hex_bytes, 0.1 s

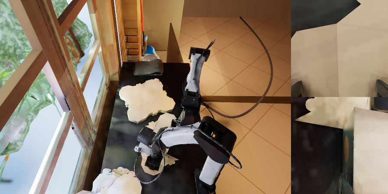R 149 869 524, -31 91 -28, -92 -22 33, 0. L 40 921 427, -10 99 5, 35 -1 93, 76. Camera 936, 0 72 69, 100 0 0

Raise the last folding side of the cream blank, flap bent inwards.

805800801800800800FFF80080080080080080039D
